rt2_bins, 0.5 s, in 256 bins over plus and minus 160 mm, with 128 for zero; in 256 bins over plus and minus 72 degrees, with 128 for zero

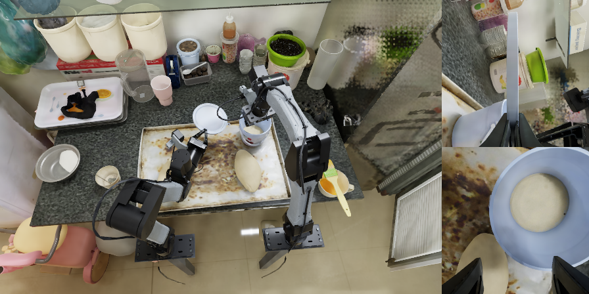R 397 -121 181, 19 13 -97, 38 -92 -5, 52. L 362 67 176, 91 -41 -2, -10 -26 96, 7. Camera -177 33 964, 51 -3 -86, -7 -100 -1

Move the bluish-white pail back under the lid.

0 126 99 123 132 129 63 119 128 128 128 128 128 128 255
